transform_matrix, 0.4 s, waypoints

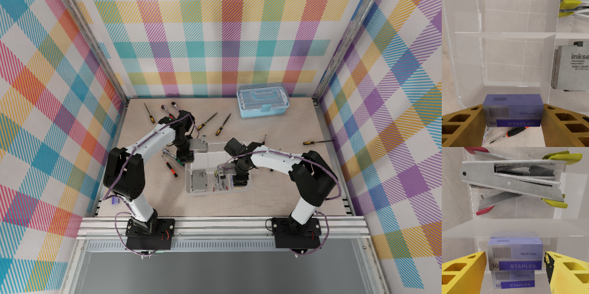R 208 -59 51, -1 20 -98, 100 8 0, 57. L 300 148 106, 5 -18 -98, -100 -9 -3, 50. Camera -162 6 950, 51 0 -86, 0 -100 -1
right matrix: -0.075 0.997 -0.012 0.208 0.976 0.076 0.204 -0.059 0.205 0.003 -0.979 0.051; gripper: 0.057
left matrix: 0.083 -0.995 0.047 0.300 -0.980 -0.090 -0.176 0.148 0.180 -0.031 -0.983 0.106; gripper: 0.050

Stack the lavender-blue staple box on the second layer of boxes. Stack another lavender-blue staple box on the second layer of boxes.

right matrix: 0.188 0.975 0.121 0.194 0.947 -0.213 0.242 -0.100 0.261 0.069 -0.963 0.115
left gripper: 0.039
